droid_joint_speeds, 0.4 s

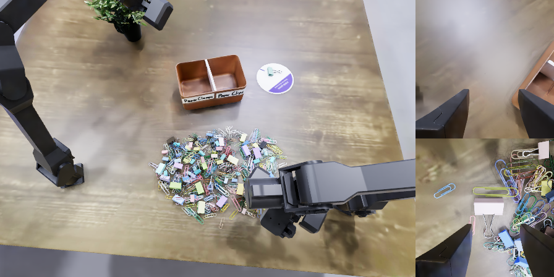R joints 30 78 50 -62 0 -53, -27 -191 68, 0 0 -100, 50 87 0, 38. L joints 40 109 116 -65 4 6, 404 167 248, 43 -31 -85, -59 -81 0, 38. Camera -108 -23 678, 37 4 -93, 9 -100 0

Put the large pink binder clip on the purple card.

[0.02, 0.01, -0.06, 0.05, -0.01, 0.01, 0.55, 0.00, 0.00, 0.00, 0.00, 0.00, 0.00, 0.55]
